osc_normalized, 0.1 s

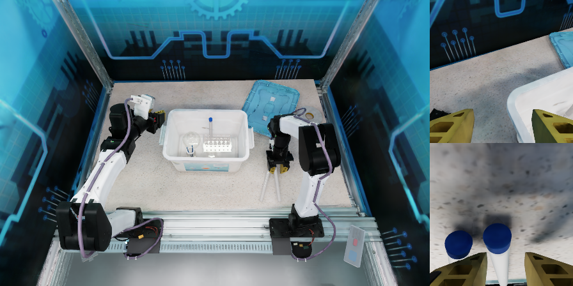R 233 -261 20, -44 -2 -90, -1 -100 3, 27. L 380 225 251, 85 -39 -36, -42 -91 0, 43. Camera -165 2 959, 50 0 -87, 0 -100 0

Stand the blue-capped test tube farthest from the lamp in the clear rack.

[0.003, -0.001, -0.001, 0.000, 0.000, 0.000, 0.45, 0.000, 0.000, 0.000, 0.000, 0.000, 0.000, 0.08]
